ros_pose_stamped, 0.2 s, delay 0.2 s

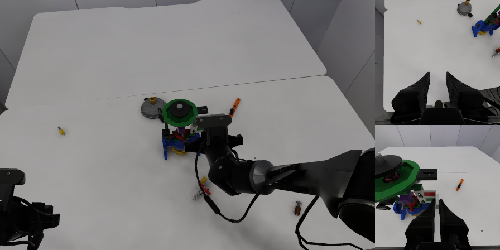R 422 -55 109, 87 3 -50, 3 -100 -1, 5. L 219 318 174, 49 -5 -87, -11 -99 0, 33. Camera 14 44 688, 60 -6 -80, -10 -99 0
right_pose: {position: {x: 0.4224, y: -0.0553, z: 0.1095}, orientation: {x: -0.865, y: -0.012, z: -0.501, w: 0.010}}
right_gripper: {position: 0.0054}
left_pose: {position: {x: 0.2192, y: 0.3175, z: 0.1735}, orientation: {x: 0.965, y: -0.052, z: 0.257, w: 0.014}}
left_gripper: {position: 0.0335}

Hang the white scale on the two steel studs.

right_pose: {position: {x: 0.4230, y: -0.0572, z: 0.1088}, orientation: {x: -0.863, y: -0.018, z: -0.505, w: 0.009}}
right_gripper: {position: 0.0000}
left_pose: {position: {x: 0.2193, y: 0.3173, z: 0.1735}, orientation: {x: 0.965, y: -0.053, z: 0.257, w: 0.014}}
left_gripper: {position: 0.0336}
